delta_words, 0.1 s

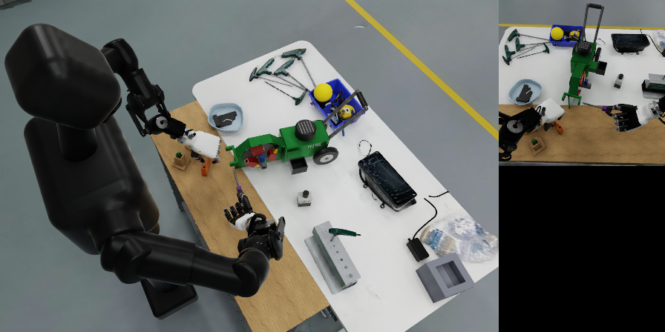R -33 1148 568, -7 3 100, -17 98 -4, 14, tips -40 131 183, -44 169 202, -47 126 145, -65 132 133, -87 137 128. L -149 1227 729, -1 99 -17, 99 -1 -12, 28, tips 36 106 196, 39 169 208, 41 119 149, 61 124 139, 84 127 136. Camera 1270, 0 86 50, 100 0 0

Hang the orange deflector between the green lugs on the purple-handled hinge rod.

R right 0 tipaway 0 close 14i500500500 L left 2 down 2 tipleft 1 close 28t501510499i500489498
